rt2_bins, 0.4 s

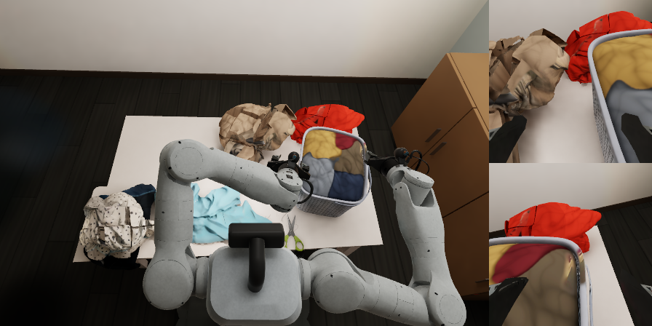R 470 -480 317, 83 0 -56, -12 -98 -18, 81. L 440 -147 315, 78 -19 -59, -29 -96 -7, 81. Camera -121 36 1251, 50 -1 -87, 1 -100 2

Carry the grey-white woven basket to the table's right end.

1 128 128 128 128 128 128 1 128 128 128 128 128 128 0
